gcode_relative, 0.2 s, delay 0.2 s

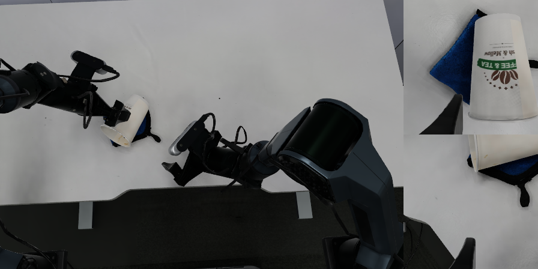R 239 28 119, 34 63 -70, 77 -61 -17, 79. L 342 186 157, 16 -35 -92, -50 -83 23, 98. Camera 15 -14 942, 31 -2 -95, -5 -100 0

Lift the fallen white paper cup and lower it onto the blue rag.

T1 G91 G1 X0.0 Y-0.1 Z-0.8 A-0.2 B0.0 C0.0 S80.0
T2 G91 G1 X-0.4 Y0.0 Z0.5 A0.0 B0.1 C-0.1 S99.6
